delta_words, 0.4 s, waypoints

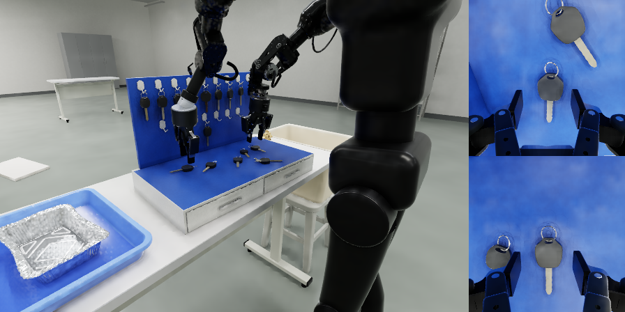R 79 297 947, -9 99 8, 79 3 61, 55. L -149 296 752, -3 99 12, 53 12 -84, 56. Camera 410, 0 36 93, 100 0 0

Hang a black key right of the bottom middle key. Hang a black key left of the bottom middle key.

R right 2 down 26 tipaway 0 open 1 L right 1 down 28 near 3 tipaway 0 open 1
